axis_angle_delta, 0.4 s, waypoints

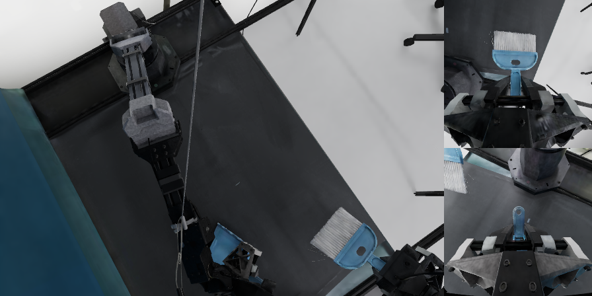R 54 228 82, -33 55 -77, 86 51 0, 22. L -216 338 153, 0 -27 -96, -95 -30 8, 24. Camera 11 9 792, -10 -15 -98, -85 53 0

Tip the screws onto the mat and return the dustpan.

right position: 1.0 0.7 0.9; rotation: 0.84 0.53 -0.09 4.3; gripper: 0.0
left position: 0.0 0.0 0.0; rotation: -0.27 0.94 -0.19 0.1; gripper: 0.0
